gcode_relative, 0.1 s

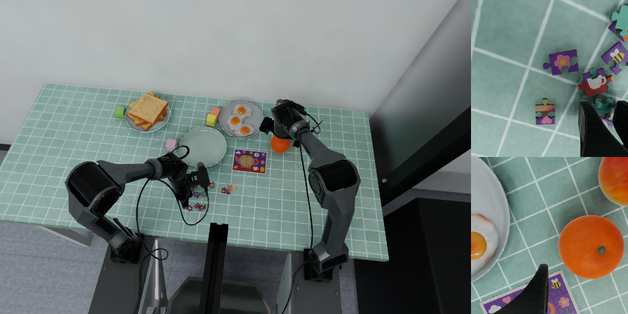R 404 -168 101, 23 -10 -97, -40 -92 0, 99. L 185 154 18, 0 0 -100, -94 -35 0, 20. Camera -153 -37 979, 46 3 -89, 9 -100 2

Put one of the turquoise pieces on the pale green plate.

T1 G91 G1 X0.0 Y0.0 Z0.0 A0.0 B0.0 C0.0 S99.8
T2 G91 G1 X0.4 Y-0.3 Z1.7 A0.0 B0.0 C0.0 S18.4
